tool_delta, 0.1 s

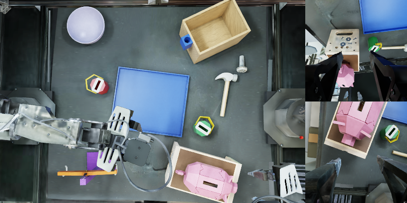R 240 610 -177, -46 89 -1, -13 -6 99, 59. L -63 633 -63, 48 86 -16, 30 1 95, 45. Camera 853, -3 100 7, 100 3 0

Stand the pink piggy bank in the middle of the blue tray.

R506489495496503513501 L459482505499498499504
